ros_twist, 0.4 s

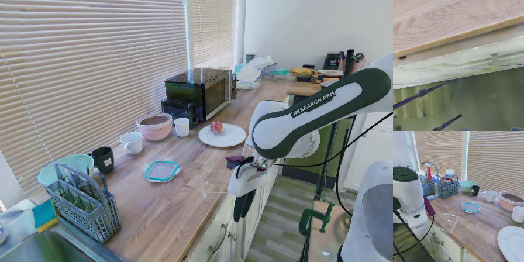R 317 23 294, 10 40 -91, -19 -89 -41, 37. Camera 193 469 813, 44 -77 -46, -88 -47 -5

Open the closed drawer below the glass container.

twist: {linear: {x: -0.046, y: -0.039, z: -0.108}, angular: {x: 0.60, y: -0.04, z: -0.33}}
gripper: {position: 0.036}
